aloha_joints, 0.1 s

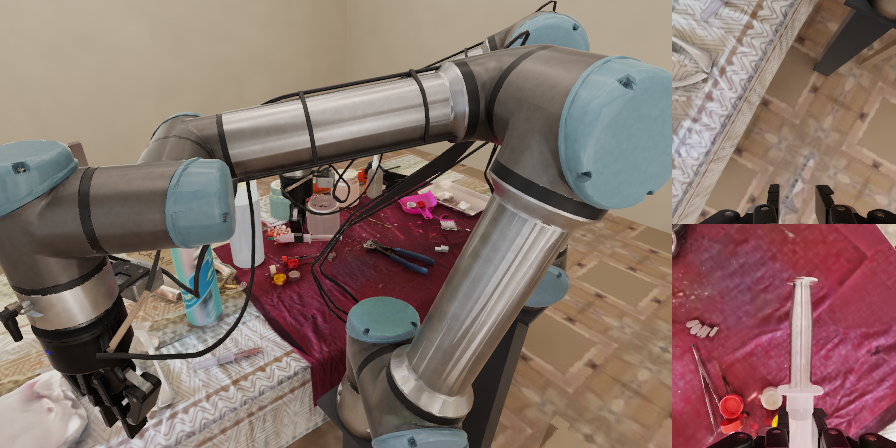R joints 121 -79 105 -116 -90 -16, 389 136 152, 0 0 -100, -73 68 0, 19. L joints 150 -109 117 -98 -90 -55, 60 620 256, 0 0 -100, -91 -42 0, 30. Camera -324 626 688, 66 -56 -50, -65 -76 0
[2.620, -1.903, 2.037, -1.708, -1.569, -0.959, 0.34, 2.106, -1.383, 1.837, -2.026, -1.572, -0.283, 0.22]

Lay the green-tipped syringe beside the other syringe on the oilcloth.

[2.620, -1.903, 2.037, -1.708, -1.569, -0.959, 0.34, 2.300, -1.201, 1.690, -2.060, -1.572, -0.273, 0.00]
